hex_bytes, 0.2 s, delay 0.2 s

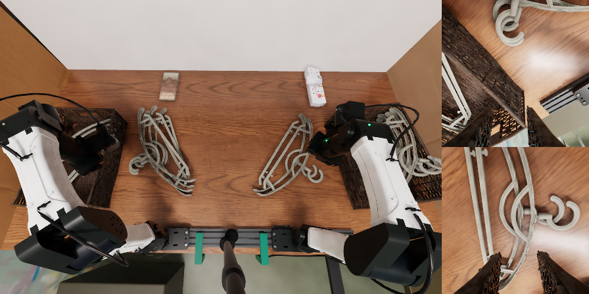R 315 641 219, -6 99 15, 81 13 -56, 31. L -376 576 165, 0 100 -1, 76 0 -66, 31. Camera 791, -1 93 36, 100 1 0

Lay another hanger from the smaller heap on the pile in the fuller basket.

7FC8038497F88017FBA32800800800800800800A41
